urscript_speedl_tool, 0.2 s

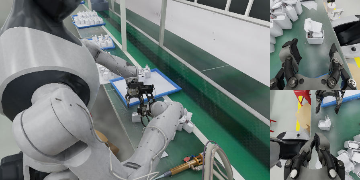R 26 613 704, -44 57 69, 90 24 37, 0. L 3 699 834, 14 47 -87, -99 0 -16, 75. Camera 768, 0 57 82, 100 0 0

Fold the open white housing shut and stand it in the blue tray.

speedl(in_tool([0.001, -0.001, 0.000, 0.00, 0.00, 0.00]), a=5) # right
rq_move(255) # right
speedl(in_tool([-0.049, -0.004, 0.111, 0.01, 0.02, 0.00]), a=5) # left
rq_move(95) # left
